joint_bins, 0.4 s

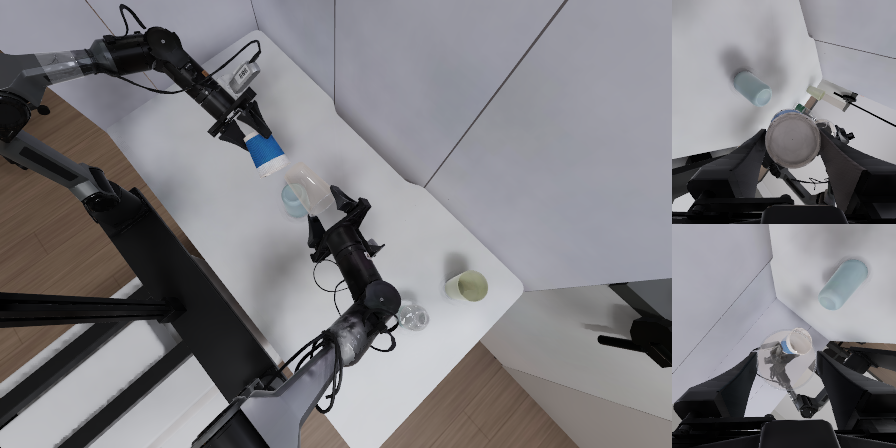R joints 1 93 -58 81 64 20, 352 -108 263, 29 90 -33, -76 1 -65, 74. L joints -5 93 -70 -56 63 -22, 347 110 252, 18 -77 -61, 56 -43 71, 61. Camera 232 -269 832, 19 20 -96, 74 -67 0

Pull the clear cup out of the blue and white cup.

128 129 129 129 126 127 185 108 128 117 181 118 125 151
